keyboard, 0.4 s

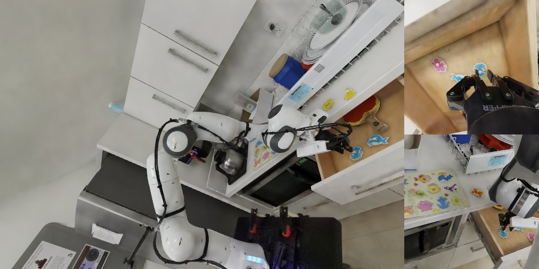R -36 671 719, 0 100 -3, -66 2 75, 32. Camera 567, -32 16 93, 46 89 0

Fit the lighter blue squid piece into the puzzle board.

-
